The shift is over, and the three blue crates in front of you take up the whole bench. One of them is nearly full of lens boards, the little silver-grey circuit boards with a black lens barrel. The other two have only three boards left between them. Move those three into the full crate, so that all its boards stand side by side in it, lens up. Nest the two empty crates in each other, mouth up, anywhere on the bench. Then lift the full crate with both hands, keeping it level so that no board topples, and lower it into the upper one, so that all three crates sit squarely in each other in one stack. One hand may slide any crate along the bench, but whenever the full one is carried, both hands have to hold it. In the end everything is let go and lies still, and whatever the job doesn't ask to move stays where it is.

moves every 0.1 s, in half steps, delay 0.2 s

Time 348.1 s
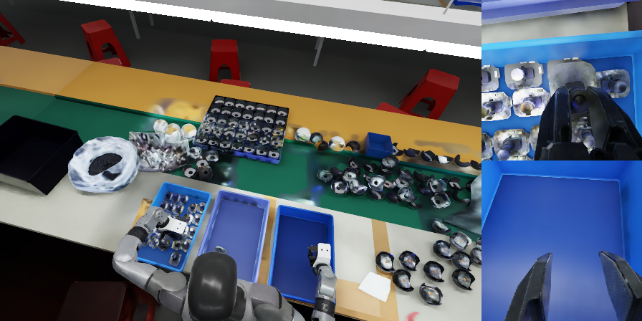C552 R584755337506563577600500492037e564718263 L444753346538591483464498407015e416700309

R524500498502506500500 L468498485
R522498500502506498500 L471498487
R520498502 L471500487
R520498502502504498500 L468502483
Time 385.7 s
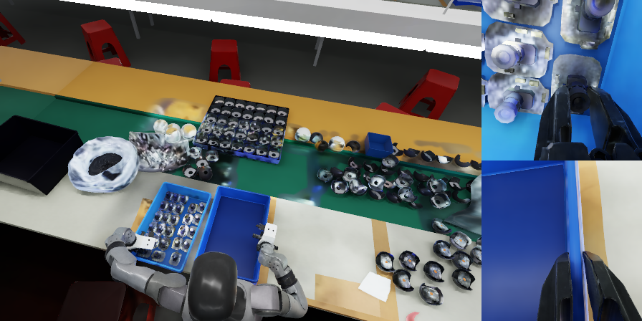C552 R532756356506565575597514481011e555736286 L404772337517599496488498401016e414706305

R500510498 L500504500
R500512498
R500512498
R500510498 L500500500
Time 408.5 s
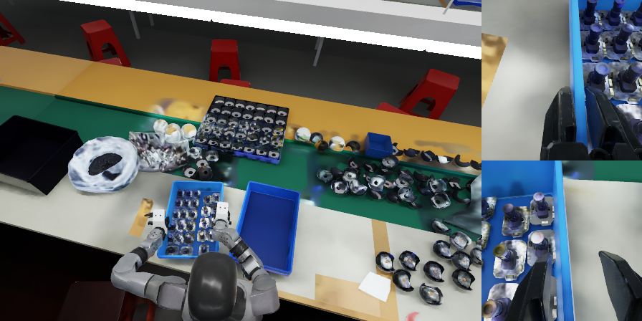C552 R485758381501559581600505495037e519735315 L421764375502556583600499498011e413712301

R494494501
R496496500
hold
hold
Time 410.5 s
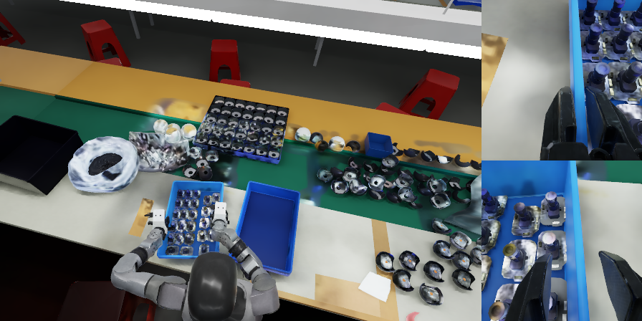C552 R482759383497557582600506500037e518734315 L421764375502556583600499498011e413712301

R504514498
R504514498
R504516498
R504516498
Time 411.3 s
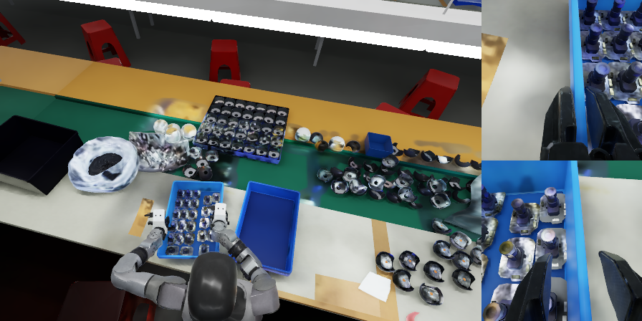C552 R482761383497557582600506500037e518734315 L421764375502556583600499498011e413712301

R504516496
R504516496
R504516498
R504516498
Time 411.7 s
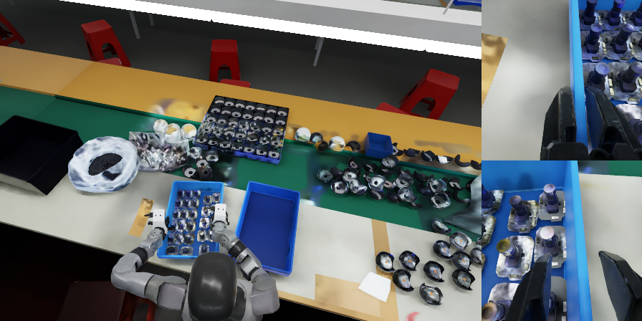C552 R482763383497557582600506500037e517735314 L421764375502556583600499498011e413712301

R504514498
R504510496
R504510496
R504510496
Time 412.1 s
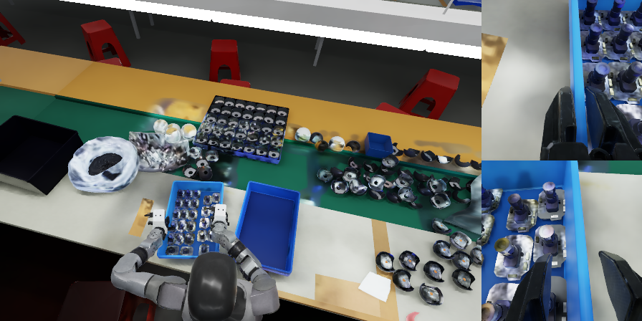C552 R482763383497557582600506500037e517735314 L421764375502556583600499498011e413712301

R504512496
R504510496
R500500500500500500500 L500500500
hold
L498498500
hold
R500502500500500500463
R500502500500500500463
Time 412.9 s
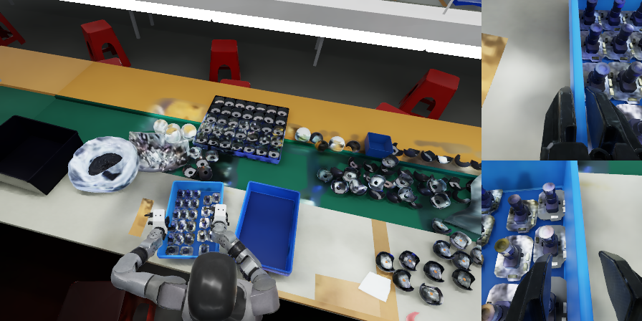C552 R482763383497557582600507499037e517735314 L421764375502556583600499498011e413712301

R500500500500500500477
R496500498500498502490
R496502498500498502490
R496500498500498502490
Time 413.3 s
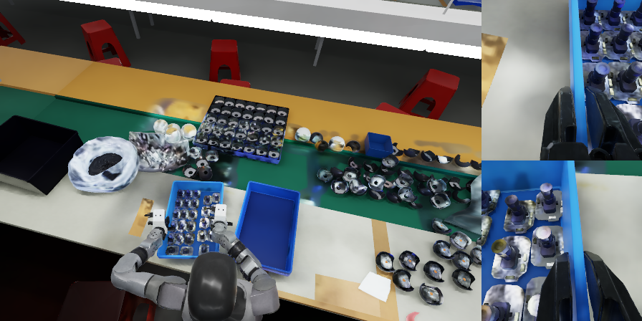C552 R483763383498557582600506499011e517735314 L421764375502556583600499498011e413712301

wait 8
R496490500 L498488500
R498480500 L498478500
R498462502498500500490 L498460502500500496490
R497442508 L497440510
R496426516 L494422521505498493490
R496418522505502506490 L495412531509498493490
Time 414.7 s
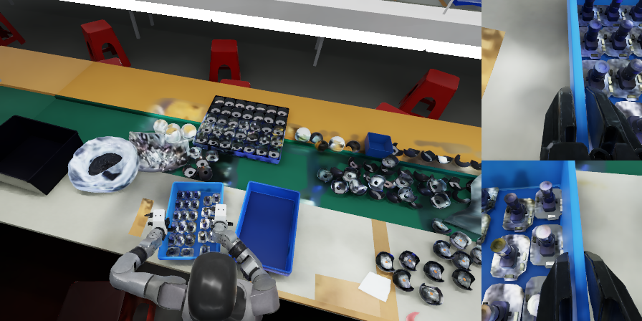C552 R483762382498559581600503500011e518734315 L422763373503560580600498497011e413710300

R496416524505502506490 L495410533511498491490
R498420524 L495412533509496493490
R498422524505502506490 L493410533510496495490
R498420526505502506490 L495408533512498497490
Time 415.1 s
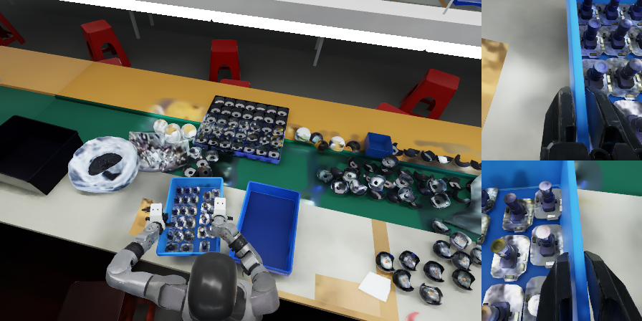C552 R483752384499560580600502500011e517731319 L422754375506562578600494497011e412704300

R498420524505502506490 L493408531512498499490e500490500
R498422524505502506490 L491410531512498499490e500494502
R498444518505502506490 L492426527512498499490
R497462512505502508490 L492444521512498501490
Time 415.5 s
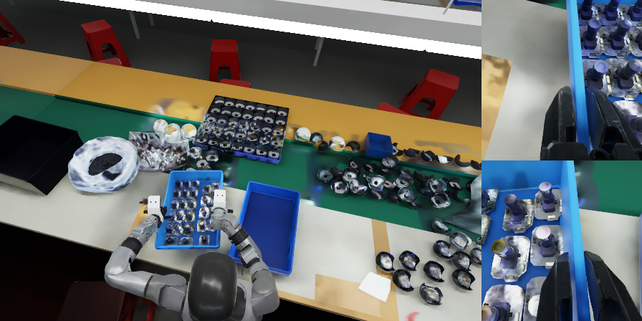C552 R483742388499560580600502500011e516726323 L422745378506562578600492498011e412701300

R497476508505502506490 L493460515512498501490
R497476508505502506490 L496462516514498501490
R499476508505502506490 L496462516514498499490
R499474508505502506490 L496462516514498499490
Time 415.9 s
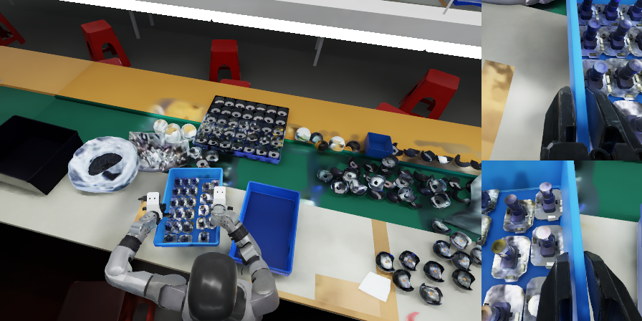C552 R483739388498560580600502500011e516723324 L421741379506563578600493498011e412702301

R499480506505502506490 L495466514512498499490
R498486504 L495474511510498499490
R498492502 L497482506506498499490
L496490504
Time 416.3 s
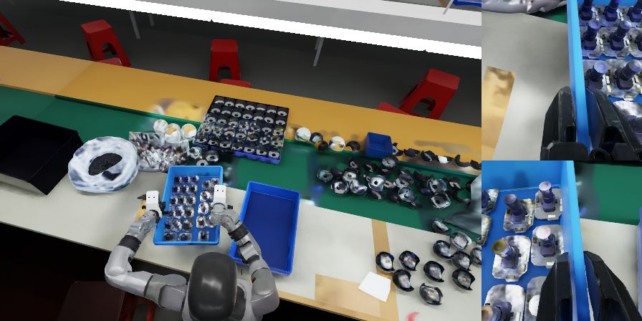C552 R483737389498559581600505499011e516723325 L421738380506560580600493498011e412701301

L498496502
hold
hold
hold
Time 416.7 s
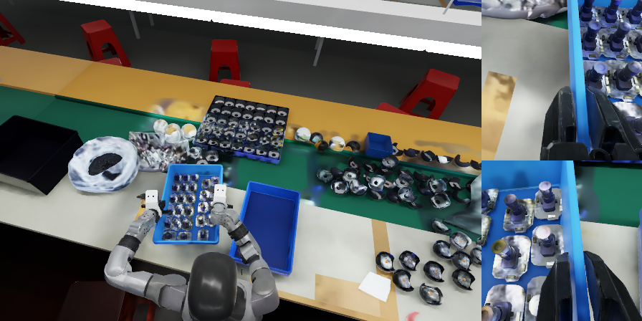C552 R483736390498558581600506499011e516723325 L421737381506558581600492498011e412701301

R510502495 L510498499
R521502492500500498490 L522498500
R523502492 L522500498502502502490
R525504492500502500490 L524502498
R527504491 L526500498
R533504491500502500490 L532502497500502502490
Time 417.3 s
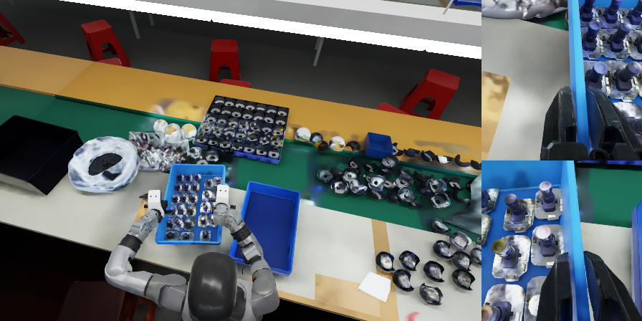C552 R486736389498557582600505498011e518724324 L424737381507558581600492497011e412701301

R533504491 L534502497e501522506
R529502491498502500490 L528502497e501524506
R527504489498502500490 L528500497500502502490
R529502491 L528496497
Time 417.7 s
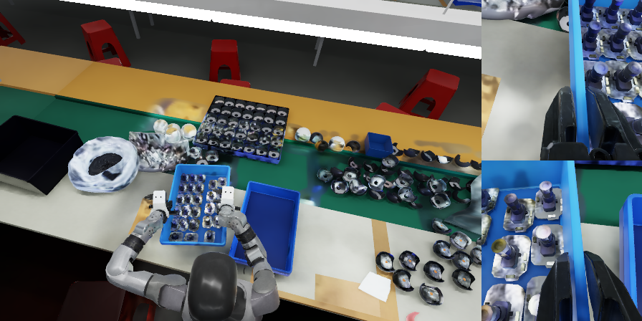C552 R491736388499557582600505497011e522726323 L430737380508558581600491496011e412703302

R533504489498502500490 L532502495498504502490
R533504489 L532504495
R529506489498502500490 L528506495e505524508
R529506491e507514489 L530506495500504502490e507530509
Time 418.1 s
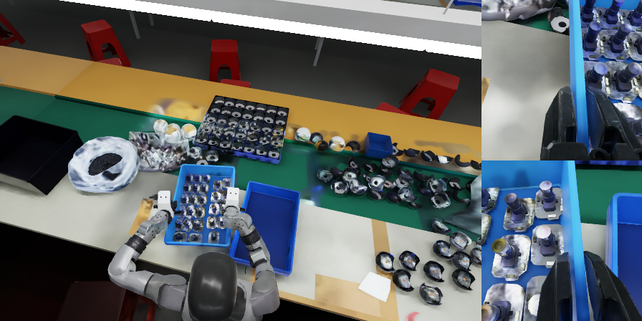C552 R496735386500557582600505496011e525728322 L435736380509557582600492495011e413706303

R531506491498504500490e505514487 L530502495
R535502491 L532498495500504504490
R533502491 L536502495
R531504491 L533504493498504504490
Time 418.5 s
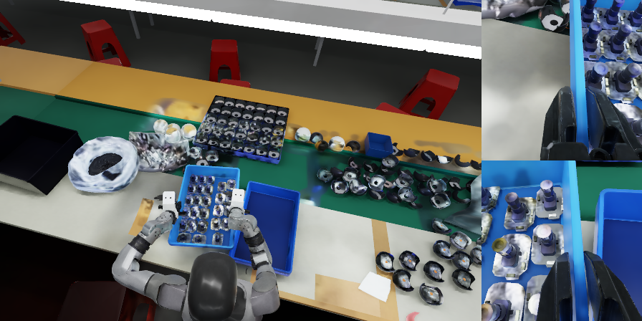C552 R501736385501558582600506495011e527730320 L439736380510557581599491494011e414709304

R531508491498504498490 L531508493
R533510489 L533508493498504504490e513530513
R537508489 L537510492498506502490e515534515
R535506489498504500490 L537506492500506504490
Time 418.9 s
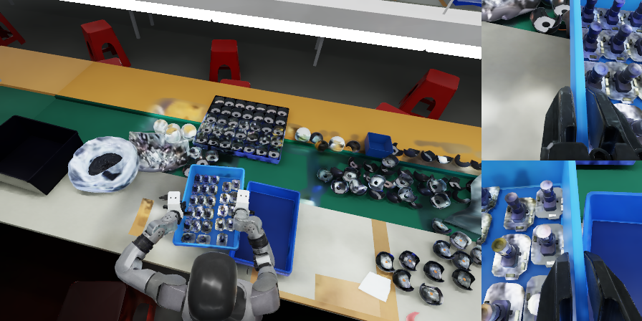C552 R507735384503557582600505493011e530731319 L445736380511557582599491493011e415711306

R527504491 L529502493501504506490
R529506491 L529506493499504506490
R533506491 L533508493498506504490
R535508489496502500490e509510487 L537510490496506504490e520526516
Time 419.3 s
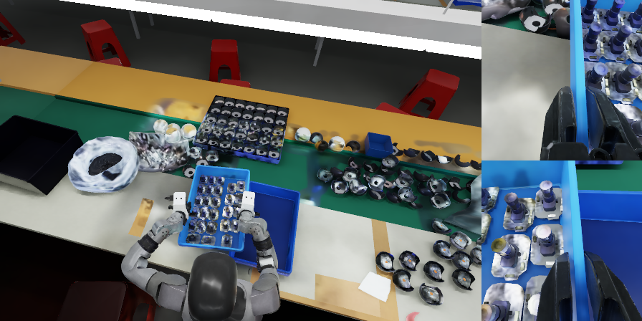C552 R512735382504557582599505491011e533732317 L450735379512556582599491491011e418716309

R537508489e507510487 L537510490498506504490e524530518
R533508489498504500490 L533506493498506504490
R529504491 L531504493500504504490
R533506491 L533506493499504506490
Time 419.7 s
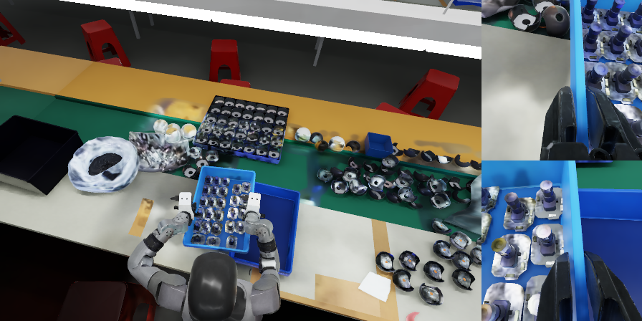C552 R518735381505557582599505490011e535733316 L456736379514557581599491489011e421719312

R535506489498502500490 L537508490498504504490
R535508489 L537510490499506506490
R531508489498502500490 L533510491498504504490e525524514
R533508489498504500490 L533508493501504506490e529526513
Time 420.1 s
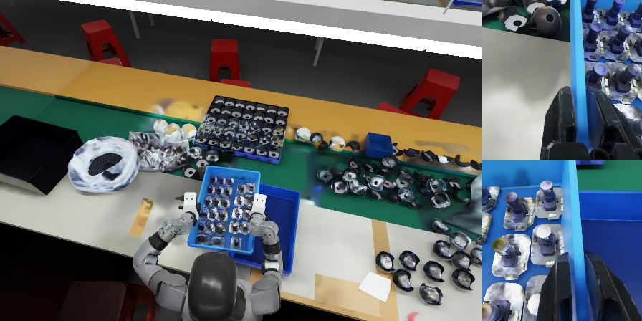C552 R523735380506557582599505489011e538733314 L461735379515557581599491488011e424721314

R533508489 L533506493501506506490
R533506489 L533506493501506506490
R535506491 L535506493501506506490
R533508489496502500490 L535508493501506506490
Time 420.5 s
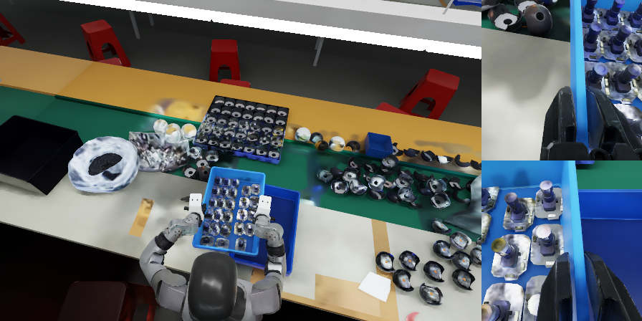C552 R528735378508556582599505487011e541733313 L466735378516557581599490487011e428724317

R533508489 L533508493499504506490e531518511
R533508489496504500490e531494483 L535508493499504506490e533518513
R537508489e534494479 L535506493501506506490
R533506489 L535504493503506508490
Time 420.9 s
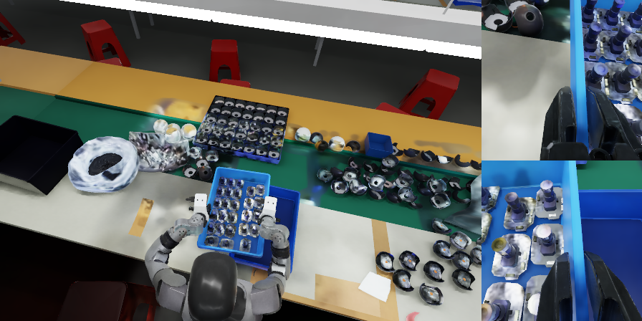C552 R534735377509557582599505486011e544733311 L472736378518557580598490485011e431725319

R531508489498504502490 L533506493503506508490
R533508489 L535506493501506508490
R535508489 L535506493501506508490
R539506488498504500490 L539506492501506506490e537512509
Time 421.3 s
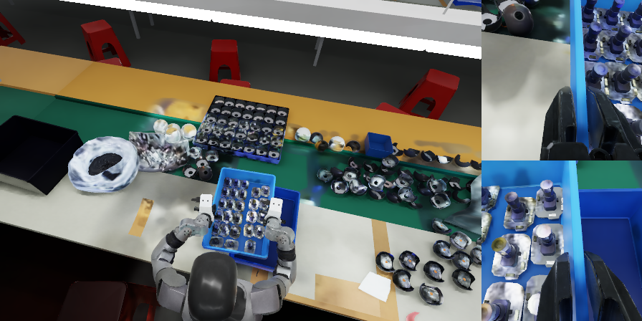C552 R539735376510557582599505485011e549732308 L477735377519557580598490484011e436727321

R539506488 L541508492501506506490e537514509
R535506491 L533506493503504508490
R535506491498504500490 L535504491503506508490
R537506489 L537504490503506508490
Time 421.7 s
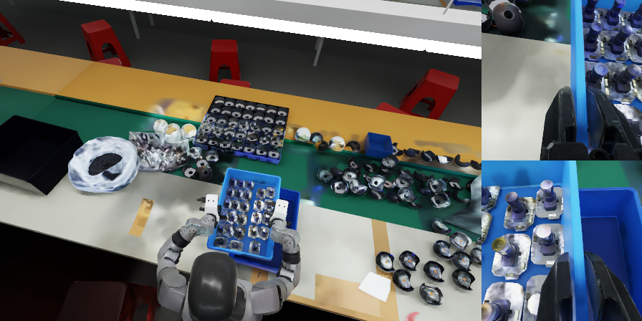C552 R545735374511557582598505483011e552731306 L482736377520557580598490483011e441728322

R541508488e528488475 L541506490501506508490
R541508488e530488475 L543506490501506508490
R537508489498504500490 L537506490503506508490
R535508489498506500490 L535504491503506508490
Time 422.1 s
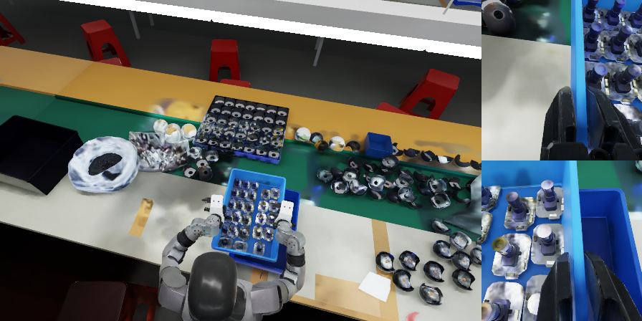C552 R550735373512557582598505482011e555730303 L488736377521557579598490482011e445729323

R537506489498506500490 L537504490503508508490
R537504490 L535502493505506508490
R537506490 L535504491505506506490e530506499
R535506491 L533502491505506508490
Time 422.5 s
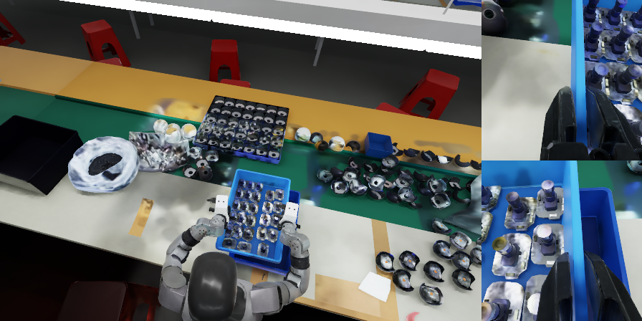C552 R554735372513557581598505481011e558729300 L492736376521558579598490481011e448728325

R533506489498504502490 L531502491503508508490
R527506491 L523502492503508508490
R525504492 L523502490505506508490
R527504491498506500490 L525500490505506506490
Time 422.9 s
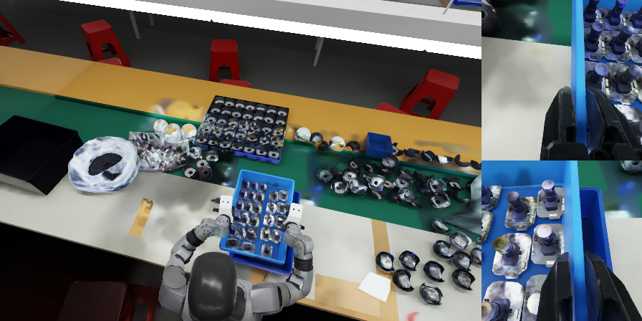C552 R558736371513557581598506480011e559728299 L496736376522558579597490480011e452729325

R529504491498506500490 L527500489505506506490
R527504491 L525500492505506506490
R525502492 L523500490505506506490
R523502492 L521500490505506508490
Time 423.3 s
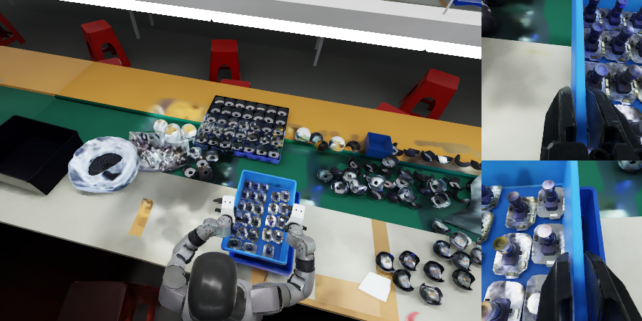C552 R560736370513557581598506480011e560728298 L498736376522558579597490479011e453729325

R523504492 L521500490505506508490
R523504492 L521500490505506508490
R523504492 L521500490505506506490
R523502492 L519500490505506506490
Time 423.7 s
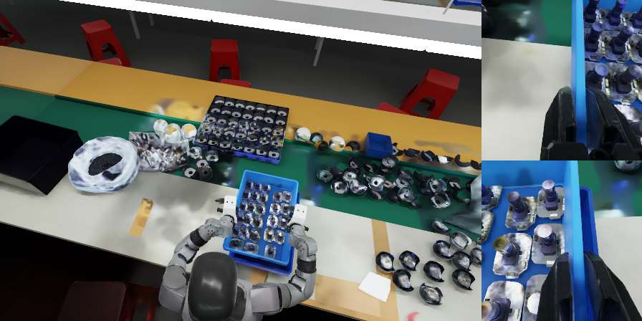C552 R562736370513557581598506479011e561727297 L500736376523558578597490479011e455728325

R521502492498506500490 L519500490505506506490
R521502492498506500490 L519498492505506508490
R523504492498506500490 L521498492505506508490
R523504492 L521500490505506508490
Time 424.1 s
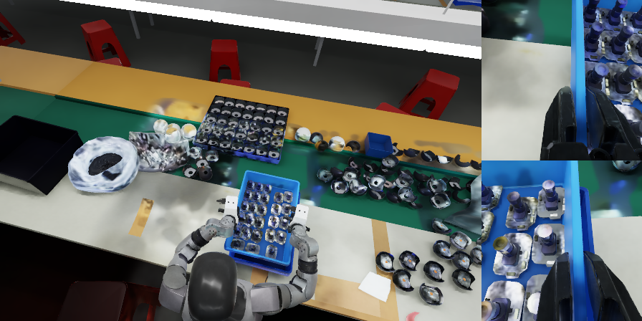C552 R563736370514557581598506479011e561727296 L501736376523558578597490479011e456728325

R523504492 L521500490505506506490
R523502492 L521498490507506505490
R521502492 L519498490507506505490
R518502494 L515498491507506505490
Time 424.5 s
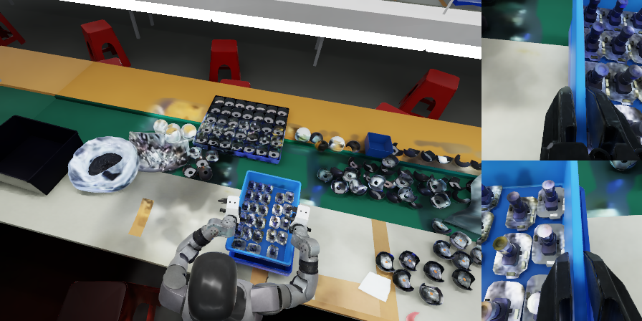C552 R565736369514557581597506479011e562726296 L503736376523558578597490479011e457728326

R516502495 L513498491505506508490
R516502495 L513498491505506508490
R516500495 L511500491505506506490
R512500495 L509502491502506504490
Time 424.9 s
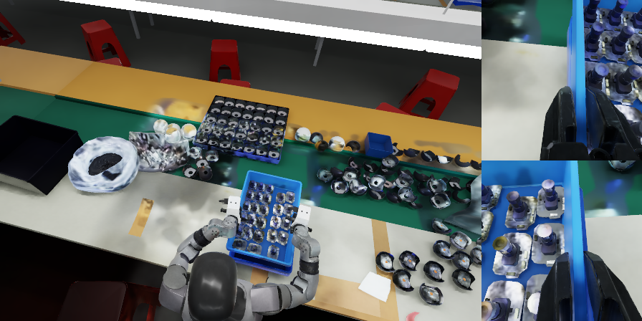C552 R565736369514557581597506478011e562726295 L503736376523557579597491478011e457728326

R510500497 L505500493
R508500497 L504502496
R506500499 L502502498
R504498500
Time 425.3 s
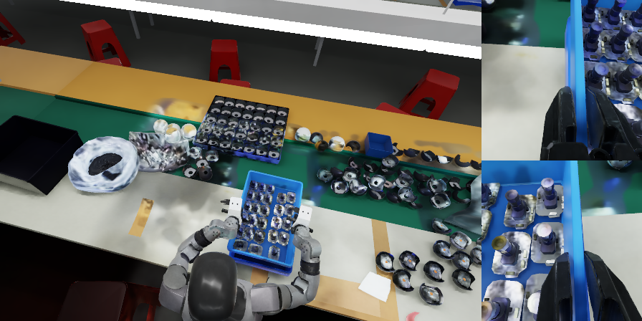C552 R566736368514558580597506478011e562726295 L504736375523556579597494476011e458728326

hold
R504500502 L502504498
R504504502 L502506496498498500490
R504506502500498500490 L502508496
R500504502 L500508496
R498504502 L500508498
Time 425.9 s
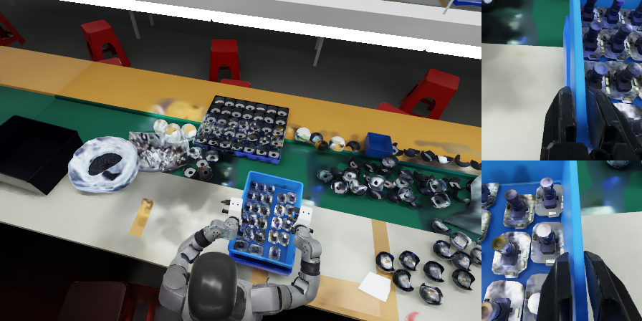C552 R567737368515558580597506478011e563726294 L505736374524557579597494476011e458728326

R498506502 L498508500498496500490
R498508504498498500490 L498508500
R498508504 L500510500
R498508502 L500512500
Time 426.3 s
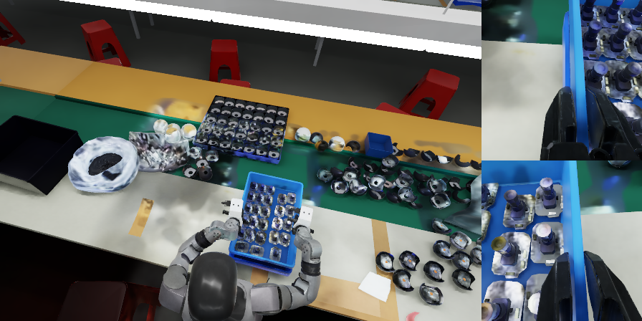C552 R567737368514558580597506478011e563726294 L505737374523557579597493476011e458729325

R498508502 L498512500498496500490
R496508502498498500490 L498510500
R496510502 L498512502
R496510502 L498512502
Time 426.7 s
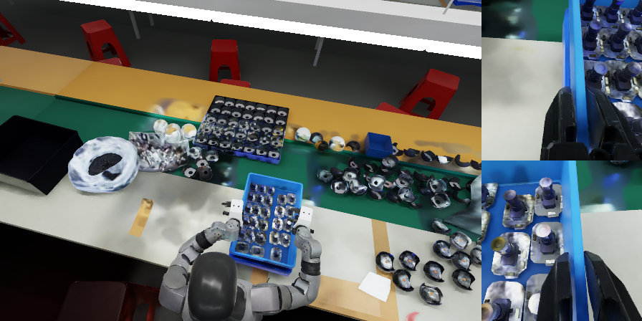C552 R568739368514559579597506478011e563725294 L506738373523558578597493477011e459729325

R496508502 L496512502
R496510502 L496512502
R496508500 L496510502
R496508502 L496508504
